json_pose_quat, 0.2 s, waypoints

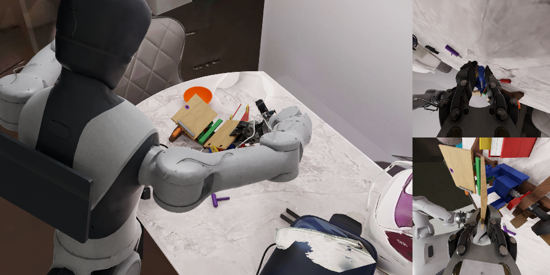R 491 -134 136, -5 83 -55, 5 -55 -83, 7. L 284 -20 46, 30 -52 -80, 21 85 -48, 14. Camera -613 -669 1398, 60 35 -72, 50 -87 0
{"right": {"position": [0.491, -0.134, 0.136], "rotation": [0.474, -0.880, -0.037, 0.011], "gripper": 0.007}, "left": {"position": [0.284, -0.020, 0.046], "rotation": [0.175, 0.061, 0.947, -0.263], "gripper": 0.014}}

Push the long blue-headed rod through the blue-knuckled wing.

{"right": {"gripper": 0.000}, "left": {"position": [0.286, -0.028, 0.047], "rotation": [0.178, 0.061, 0.945, -0.269], "gripper": 0.000}}
